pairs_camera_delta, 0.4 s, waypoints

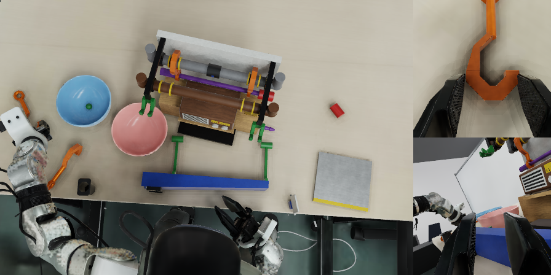R 32 148 851, -64 -72 -28, 54 -67 51, 25. L -429 -25 965, -36 -41 84, 86 -49 13, 46. Camera 940, 0 -26 -97

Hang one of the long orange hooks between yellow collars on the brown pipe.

R: position x=+0 y=+0 z=+0 rotation rx=+0.0 ry=-0.1 rz=+0.1 grip=-1 | L: position x=+1 y=-3 z=-9 rotation rx=+0.0 ry=-0.2 rz=+0.2 grip=-13
